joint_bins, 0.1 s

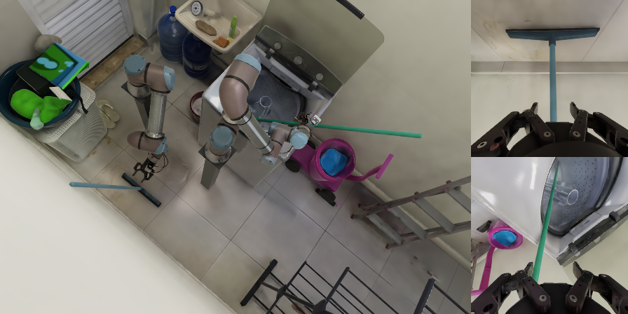R joints 14 -93 139 -151 -40 -32, 424 -594 1053, 79 3 -61, 35 80 49, 87. L joints 298 49 56 -257 -115 13, -377 72 332, -91 0 -41, 0 -100 1, 74. Camera -504 -521 2448, 33 7 -94, 63 -76 16

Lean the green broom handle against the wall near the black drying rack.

125 132 131 123 132 128 254 128 128 128 128 128 128 217
